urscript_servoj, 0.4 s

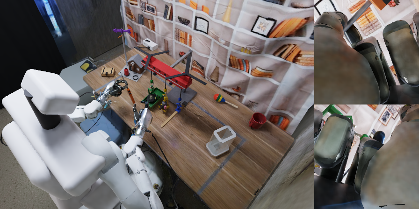R joints -60 -59 -57 -130 3 3 -47, 372 48 216, 29 94 -20, -96 28 -7, 31, tips -43 -141 242, -42 -181 242, -18 -139 143, 9 -133 147, 29 -139 138. L joints 101 30 11 -133 -6 -5 42, 418 211 230, 80 -60 9, 60 77 -20, 1, tips -9 169 226, -11 176 226, 1 151 133, 23 148 131, 42 154 122. Camera -56 -562 1185, 42 43 -80, 72 -70 0
servoj([-1.0481, -1.0253, -0.9902, -2.2739, 0.0509, 0.0585, -0.8212]) # right
rq_move(172) # right
set_thumb([-0.043, -0.141, 0.242]) # right
set_index([-0.042, -0.181, 0.242]) # right
set_middle([-0.018, -0.139, 0.143]) # right
set_ring([0.009, -0.133, 0.147]) # right
set_little([0.029, -0.139, 0.138]) # right
servoj([1.7584, 0.5150, 0.1946, -2.3261, -0.1015, -0.0835, 0.7340]) # left
rq_move(252) # left
set_thumb([-0.009, 0.169, 0.226]) # left
set_index([-0.011, 0.176, 0.226]) # left
set_middle([0.001, 0.151, 0.133]) # left
set_ring([0.023, 0.148, 0.131]) # left
set_little([0.042, 0.154, 0.122]) # left

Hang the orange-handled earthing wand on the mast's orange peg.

servoj([-1.1572, -1.1060, -0.8877, -2.3659, 0.0577, 0.0662, -0.8175]) # right
rq_move(166) # right
set_index([-0.041, -0.180, 0.242]) # right
servoj([1.7679, 0.5076, 0.0736, -2.2994, -0.1239, -0.0602, 0.7348]) # left
rq_move(255) # left
set_thumb([-0.009, 0.168, 0.226]) # left
